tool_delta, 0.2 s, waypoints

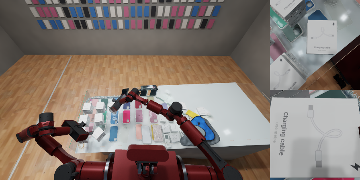R -213 917 601, -56 76 33, 50 -1 87, 76. L -355 810 328, 30 86 41, 80 0 -60, 91. Camera 1017, -1 76 65, 100 2 0

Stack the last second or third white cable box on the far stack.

R492501508500500500485
